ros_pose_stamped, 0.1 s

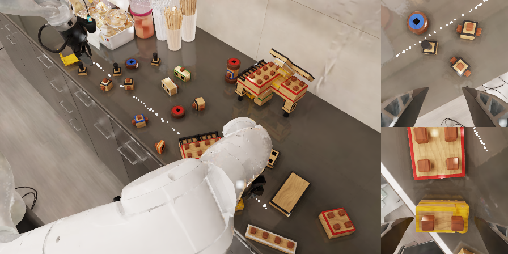R 461 -265 35, 0 0 -100, 83 -56 0, 74. L 450 409 130, 26 1 -97, -46 -88 -13, 43. Camera 133 -458 807, 42 46 -78, 74 -67 0
right_pose: {position: {x: 0.4611, y: -0.2648, z: 0.0354}, orientation: {x: 0.883, y: 0.470, z: -0.001, w: 0.002}}
right_gripper: {position: 0.0743}
left_pose: {position: {x: 0.4501, y: 0.4092, z: 0.1304}, orientation: {x: -0.961, y: 0.242, z: -0.126, w: 0.036}}
left_gripper: {position: 0.0429}

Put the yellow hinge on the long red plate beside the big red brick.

right_pose: {position: {x: 0.4609, y: -0.2651, z: 0.0262}, orientation: {x: 0.883, y: 0.470, z: -0.001, w: 0.002}}
right_gripper: {position: 0.0745}
left_pose: {position: {x: 0.4500, y: 0.4091, z: 0.1303}, orientation: {x: -0.961, y: 0.242, z: -0.126, w: 0.036}}
left_gripper: {position: 0.0437}
